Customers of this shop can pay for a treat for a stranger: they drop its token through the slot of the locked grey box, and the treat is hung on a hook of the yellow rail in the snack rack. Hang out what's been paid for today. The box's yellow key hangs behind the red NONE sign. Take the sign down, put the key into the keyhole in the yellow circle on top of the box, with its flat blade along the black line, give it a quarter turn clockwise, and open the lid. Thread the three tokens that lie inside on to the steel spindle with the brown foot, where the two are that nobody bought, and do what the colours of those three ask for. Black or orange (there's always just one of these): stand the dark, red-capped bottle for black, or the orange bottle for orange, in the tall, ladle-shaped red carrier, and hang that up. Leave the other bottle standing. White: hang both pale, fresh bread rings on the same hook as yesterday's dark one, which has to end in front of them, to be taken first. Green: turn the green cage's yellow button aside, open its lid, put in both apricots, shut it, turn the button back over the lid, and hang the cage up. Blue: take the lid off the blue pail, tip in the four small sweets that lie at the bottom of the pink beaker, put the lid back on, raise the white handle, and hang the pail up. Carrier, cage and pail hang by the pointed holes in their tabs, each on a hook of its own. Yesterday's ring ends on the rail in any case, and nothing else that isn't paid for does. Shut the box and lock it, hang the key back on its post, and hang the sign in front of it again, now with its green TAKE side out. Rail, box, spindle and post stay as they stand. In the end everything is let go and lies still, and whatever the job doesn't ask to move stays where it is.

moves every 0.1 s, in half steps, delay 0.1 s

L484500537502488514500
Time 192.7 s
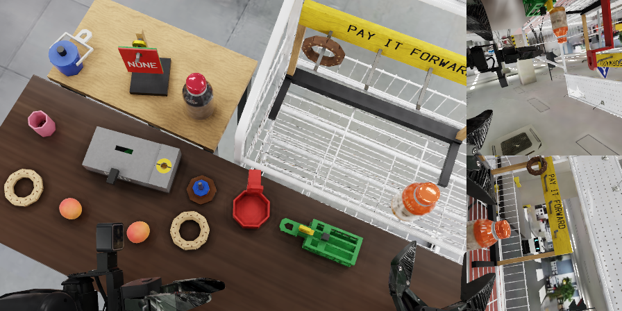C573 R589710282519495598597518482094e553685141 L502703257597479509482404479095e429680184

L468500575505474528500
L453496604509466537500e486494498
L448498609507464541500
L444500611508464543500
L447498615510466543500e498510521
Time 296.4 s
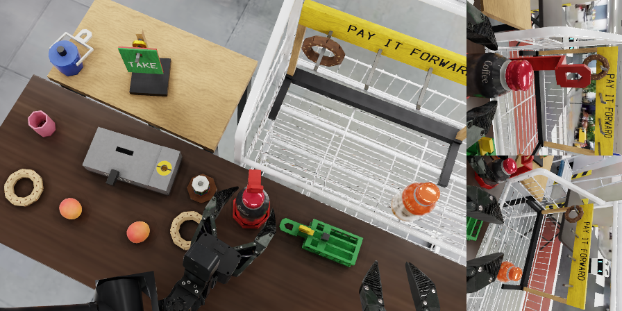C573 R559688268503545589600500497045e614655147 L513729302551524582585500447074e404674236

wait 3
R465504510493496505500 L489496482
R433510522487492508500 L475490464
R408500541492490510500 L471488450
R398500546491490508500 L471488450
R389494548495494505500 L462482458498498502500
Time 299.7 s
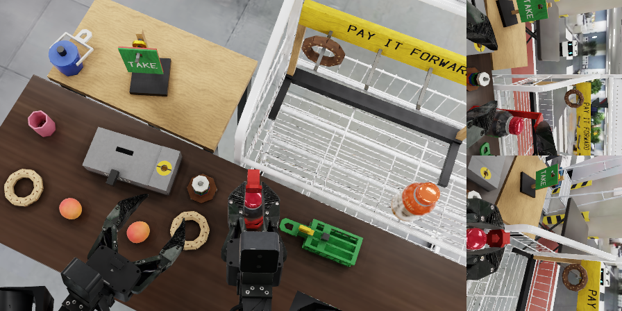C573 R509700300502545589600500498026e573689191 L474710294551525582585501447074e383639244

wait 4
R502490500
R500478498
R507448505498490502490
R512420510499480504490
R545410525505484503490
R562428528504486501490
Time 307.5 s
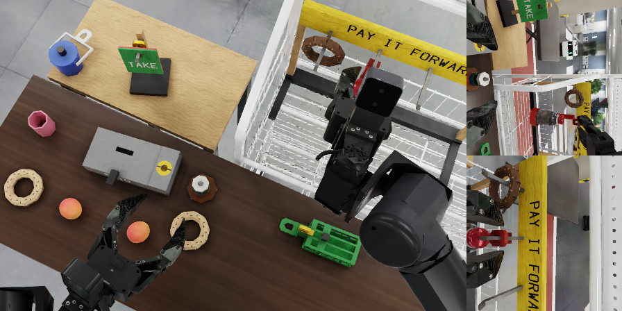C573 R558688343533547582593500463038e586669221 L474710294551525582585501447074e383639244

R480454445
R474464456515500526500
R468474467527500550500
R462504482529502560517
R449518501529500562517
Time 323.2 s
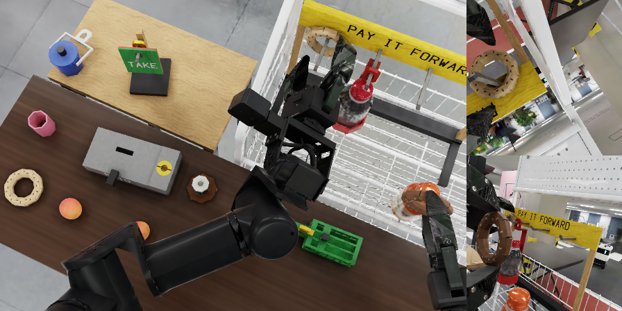C573 R575690295490514599526596489074e614660154 L540691358524515596555416500085e453685251

L451504393459502473500
L435498394456500471500
L424502400459498477500
L411510410460494483500
L406512417461492485500
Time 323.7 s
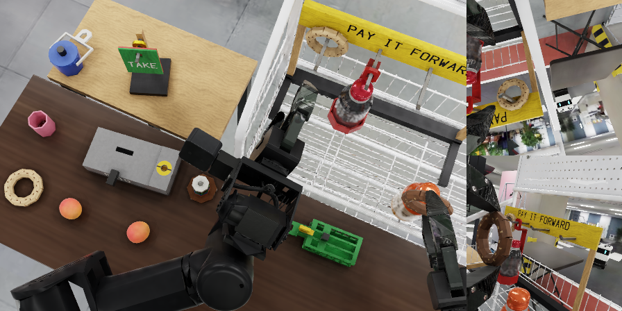C573 R575690295490514599526596489074e614660154 L523693333528544585536413533085e435688241

L400516426463492488500e430496439
L395520433466490494500e432490437
L386530443469488497500
L386532453471488499500
L384540462472486503500
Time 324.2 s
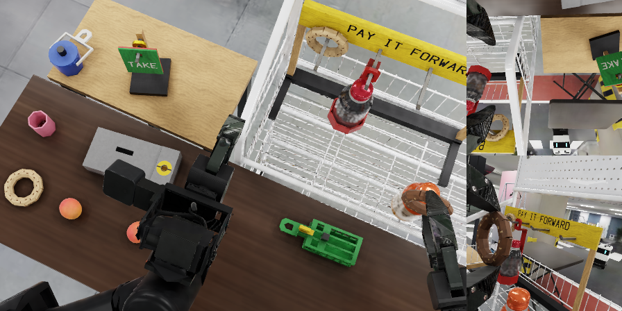C573 R575690295490514599526596489074e614660154 L496699316525566571526425561085e417683229

L383542468474486504500e432462457
L382546476475486508500e432458459
L379550483475486510500
L378548489478486512500
L377546491478486514500
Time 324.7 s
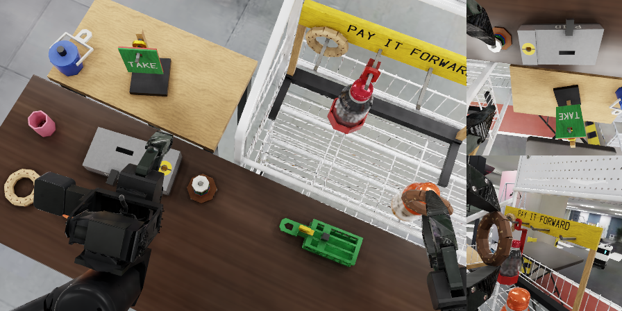C573 R575690295490514599526596489074e614660154 L467711311513582556522443579085e400672222

L377546493478486514500
L376546497480486514500
L373542496478488516500
L371540496476488516500
L372538498476488516500
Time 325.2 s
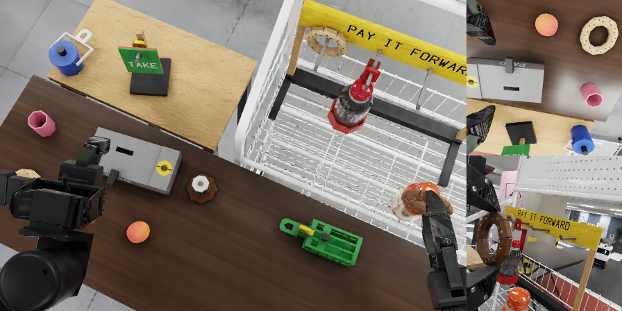C573 R575690295490514599526596489074e614660154 L437722309497593538518463591085e389660220

L371538496476488514500e471454507
L373538494474488515500e472452515
L375538494472490513500
L389542495473490509500
L398542498477490508500
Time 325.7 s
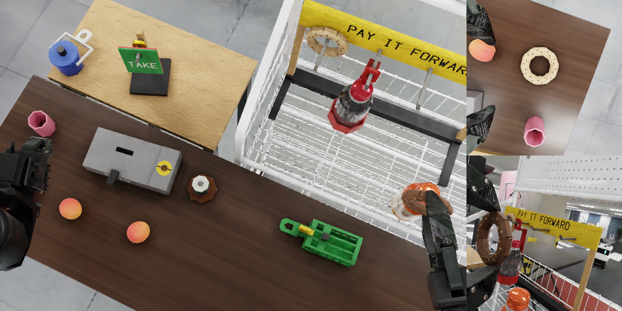C573 R575690295490514599526596489074e614660154 L407733307485598513512488599085e383651223

L427544499481494505500e488466545
L449544501482496503500e491466552
L473528497488498502500
L489510498
hold
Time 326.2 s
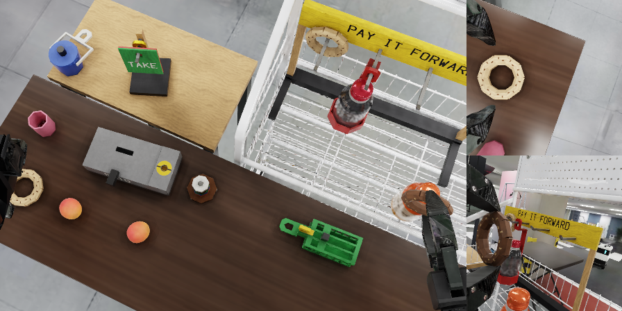C573 R575690295490514599526596489074e614660154 L396741306483598501509501600085e382647231

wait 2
L496522503
L494544503
L496542499
L498528500
L500518502
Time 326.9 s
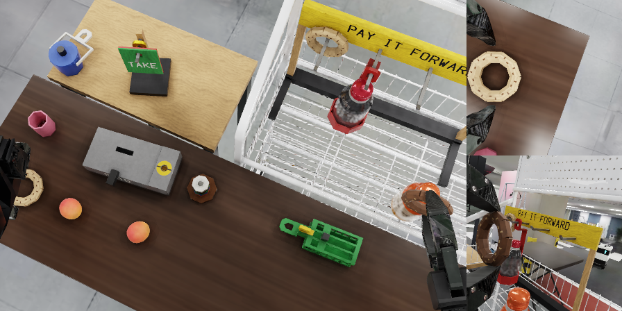C573 R575690295490514599526596489074e614660154 L395748307483598501509500600085e383648232

L500514500
L500508500502500502475e499494506
L500502500502500502475e497492507
L499500496498500500479
L499502496498500500487
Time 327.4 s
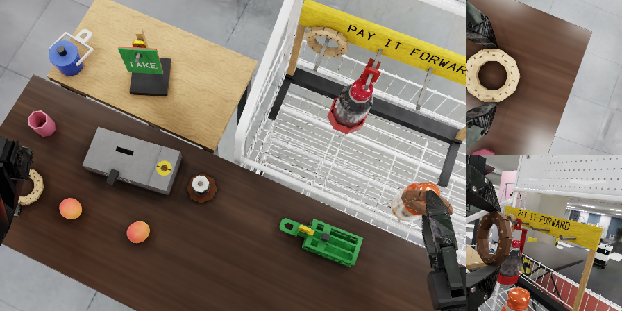C573 R575690295490514599526596489074e614660154 L395750308482598502509499600074e383648233

L500502498500500500487
L500502498500500500487
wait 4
L500488498
L500474498
L516446507510504500490
L528426511520510500490
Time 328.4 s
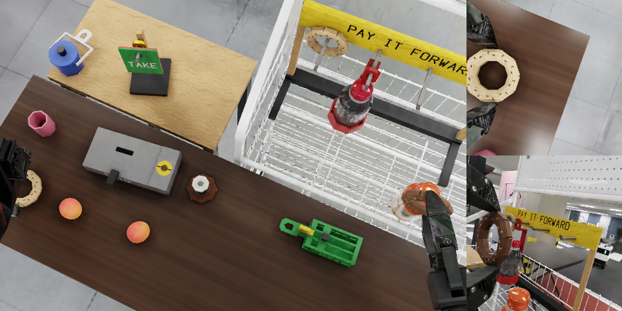C573 R575690295490514599526596489074e614660154 L396745307482598504510498600074e382646231

L563420513530514499490
L588422515536516500490
L611430517536520500490
L617438518536520500490
L623444517536520500490
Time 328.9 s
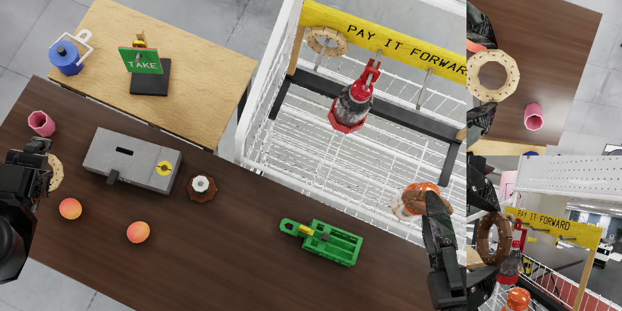C573 R575690295490514599526596489074e614660154 L417726312484592536523468592074e382647225

L629446518536520498490
L631450520536522500490
L631452520536522500490
L631452520536522500490
L628452522536520498490
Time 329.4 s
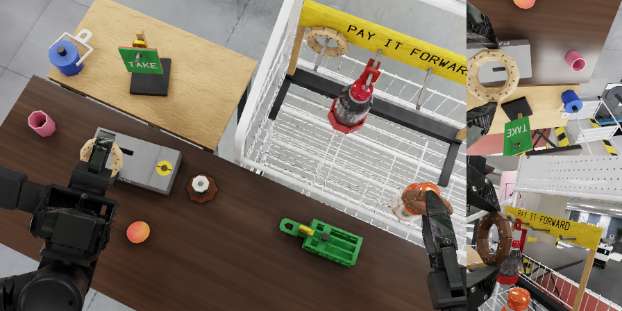C573 R575690295490514599526596489074e614660154 L449713317492574567539440570074e389656233

L628452522536518498490
L624448523535516500490e580596472
L623450521533516500490e585586473
L620448522532516498490
L623450517533516500490
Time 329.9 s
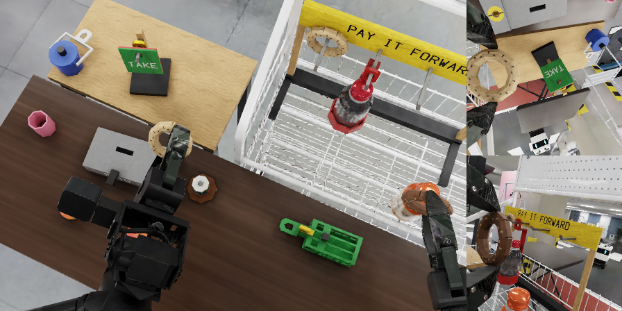C573 R575690295490514599526596489074e614660154 L477702321503553585548424545074e405677228

L624452515533514500490
L628460512528514499490e594548490
L628462512526514499490e594542490
L622468521522512500490
L620470534523512502490
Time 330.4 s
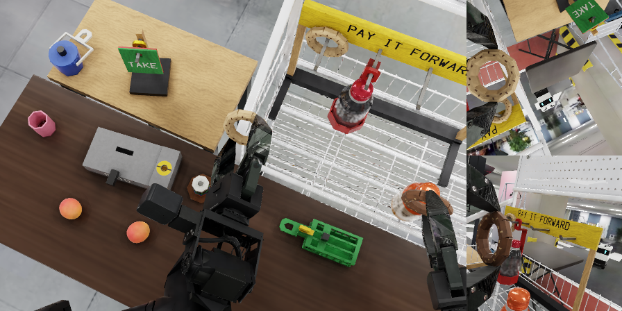C573 R575690295490514599526596489074e614660154 L513691325516528595553416516074e429689228

L601474553520510500490
L582482565516510501490
L553486568513506502490
L533488561510504500490
L515492538
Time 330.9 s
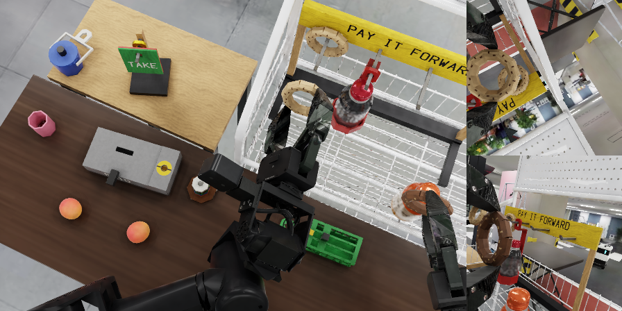C573 R575690295490514599526596489074e614660154 L531688337524516596554416501074e443691236

L503494516
L499494504
L499494504
L499494504
L498494502
hold
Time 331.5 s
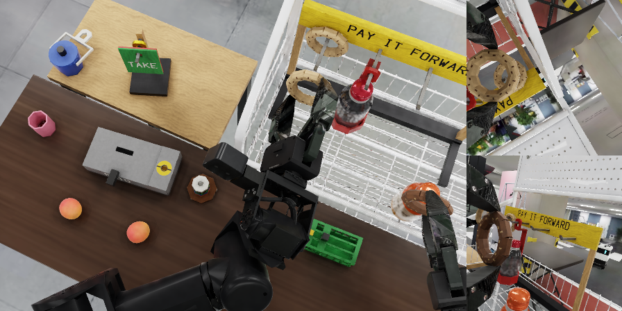C573 R575690295490514599526596489074e614660154 L532688340524515596554416499074e445690238

hold
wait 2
L508502523
L516504544
L518504554
L519504551
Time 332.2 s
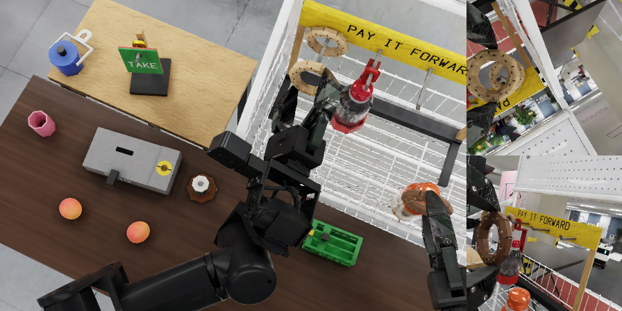C573 R575690295490514599526596489074e614660154 L534688346524514596554416499074e448690241

L519508549e523486541
L521510549e524484543
L519512539
L515516530
L509518515
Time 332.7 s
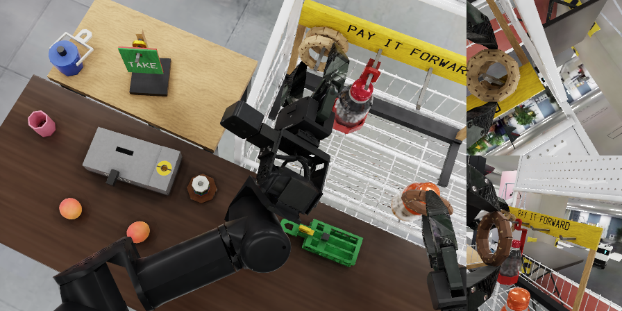C573 R575690295490514599526596489074e614660154 L539691357524514596554416499074e454687249

L503514506
L502508500498500500514e495494515
L502504500498500500512e493494516
L502500500500502500510
L502502498500500500505
